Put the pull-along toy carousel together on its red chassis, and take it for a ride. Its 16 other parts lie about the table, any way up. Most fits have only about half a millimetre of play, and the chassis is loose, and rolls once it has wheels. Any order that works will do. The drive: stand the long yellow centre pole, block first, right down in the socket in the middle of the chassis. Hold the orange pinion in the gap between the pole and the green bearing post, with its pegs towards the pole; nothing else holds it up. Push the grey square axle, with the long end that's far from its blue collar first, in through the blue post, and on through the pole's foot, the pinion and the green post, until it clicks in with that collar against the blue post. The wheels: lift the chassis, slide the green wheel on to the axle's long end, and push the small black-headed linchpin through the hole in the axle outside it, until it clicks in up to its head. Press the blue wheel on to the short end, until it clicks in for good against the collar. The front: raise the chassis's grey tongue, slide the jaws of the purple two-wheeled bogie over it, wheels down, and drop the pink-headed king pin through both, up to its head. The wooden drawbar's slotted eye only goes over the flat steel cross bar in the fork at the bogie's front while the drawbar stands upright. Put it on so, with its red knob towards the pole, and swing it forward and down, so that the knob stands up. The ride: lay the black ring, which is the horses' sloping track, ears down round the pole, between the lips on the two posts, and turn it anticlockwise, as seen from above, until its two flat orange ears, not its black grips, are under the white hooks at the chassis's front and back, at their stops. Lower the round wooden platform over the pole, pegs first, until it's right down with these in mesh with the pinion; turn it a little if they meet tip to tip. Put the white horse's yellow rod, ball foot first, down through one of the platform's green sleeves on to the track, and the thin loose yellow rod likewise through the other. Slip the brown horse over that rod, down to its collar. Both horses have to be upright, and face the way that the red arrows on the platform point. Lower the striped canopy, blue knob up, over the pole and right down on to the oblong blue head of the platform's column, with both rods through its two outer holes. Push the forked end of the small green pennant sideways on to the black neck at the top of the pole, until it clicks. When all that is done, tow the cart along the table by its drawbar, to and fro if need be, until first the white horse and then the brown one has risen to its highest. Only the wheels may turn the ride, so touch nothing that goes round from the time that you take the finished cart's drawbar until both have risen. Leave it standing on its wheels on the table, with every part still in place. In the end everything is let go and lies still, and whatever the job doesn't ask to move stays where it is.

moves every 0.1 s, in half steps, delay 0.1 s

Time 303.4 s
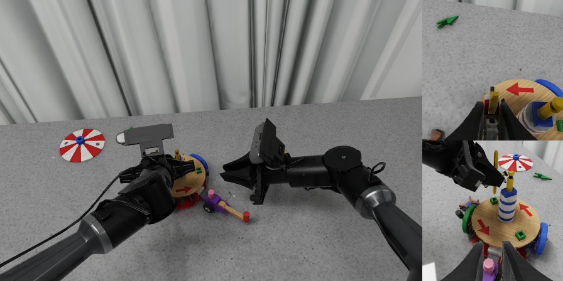C549 R507629339413543523526500597015 L471635351487565575598499518011

hold
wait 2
L498504502
L498512502
L500516502502500502490
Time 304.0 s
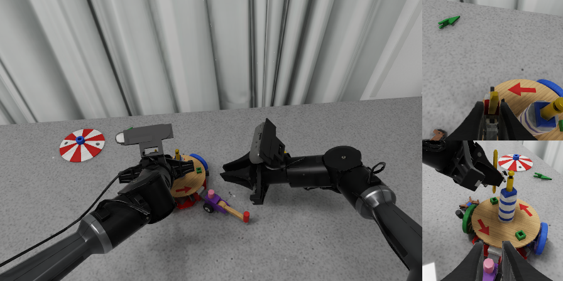C549 R507629339413543523526500597015 L470636350486565575598499518011

L500520502
L504516502
L506512503
L508508503
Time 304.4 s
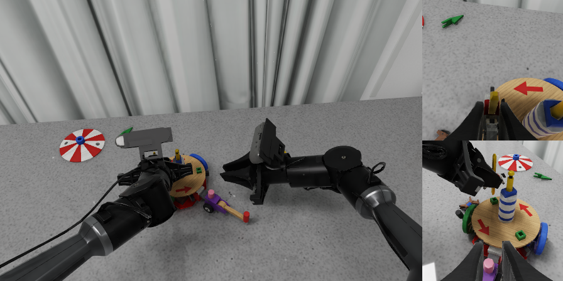C549 R507629339413543523526500597015 L469637351485564575598501519011

L506506501
L506506501
L506506501
L506506501
